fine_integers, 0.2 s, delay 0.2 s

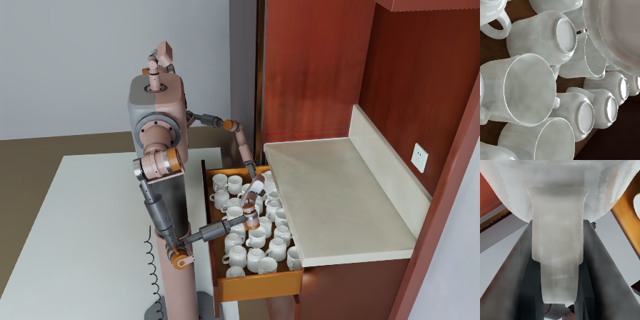R 401 -19 252, 26 93 -28, -54 -10 -84, 9. L 415 80 194, 17 -83 -54, -26 -56 79, 78. Camera 111 -1554 1440, 12 82 -56, 99 -14 0
40127,-1942,25204,-17123,7076,1692,899,41514,8031,19385,21491,-1850,3317,7800

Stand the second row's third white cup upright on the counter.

40559,-1096,26859,-18373,5744,576,0,41592,8626,18676,21821,-3863,3784,7800
